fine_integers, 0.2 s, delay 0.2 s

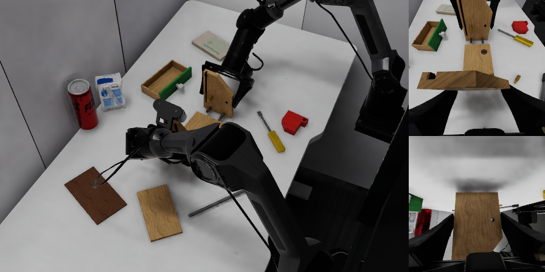R 387 -118 63, 4 80 -59, -100 6 0, 88. L 398 78 66, -4 -67 -74, -100 5 0, 88. Camera -14 731 1023, 30 -57 -77, -89 -46 0
38736,-11756,6268,-16068,16993,8121,8800,39766,7812,6630,17412,-18339,6645,8795

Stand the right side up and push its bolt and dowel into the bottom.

38727,-10631,6178,-16174,16964,8065,7396,39762,7814,6622,17399,-18336,6662,8142
